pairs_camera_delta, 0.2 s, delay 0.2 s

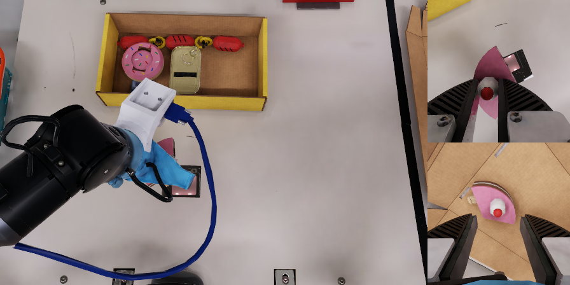R 522 29 623, 13 15 98, -67 -72 20, 52. L -95 26 587, 12 8 99, 90 41 -15, 20. Camera 834, -1 -27 -96

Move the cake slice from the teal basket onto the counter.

R: position x=-1 y=+4 z=+1 rotation rx=-0.1 ry=-0.3 rz=+0.4 grip=-1 | L: position x=+43 y=+12 z=+55 rotation rx=-1.6 ry=-0.8 rz=+4.9 grip=-20
